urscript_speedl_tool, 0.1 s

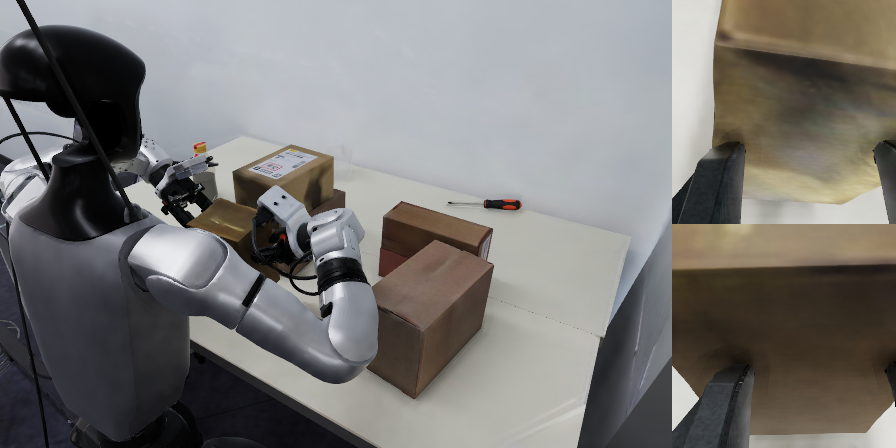R -114 439 661, -73 49 48, 49 -12 86, 42. L -218 437 723, 69 56 -45, -48 -11 -87, 43. Camera 595, 0 51 86, 100 -1 0

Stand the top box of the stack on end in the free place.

speedl(in_tool([-0.055, 0.007, 0.029, 0.11, 0.01, 0.21]), a=5) # right
rq_move(123) # right
speedl(in_tool([-0.047, -0.026, 0.037, -0.15, 0.06, -0.18]), a=5) # left
rq_move(125) # left
